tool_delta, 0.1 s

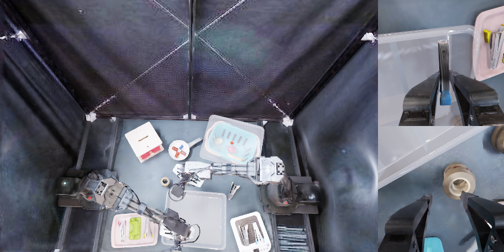R 12 1167 270, -1 100 0, -85 -1 52, 38. L -65 1194 40, -27 96 2, -96 -27 8, 12. Camera 1250, 1 90 44, 100 -1 0

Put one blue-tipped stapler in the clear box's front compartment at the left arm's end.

R497496521501500500499 L499503523498499500488
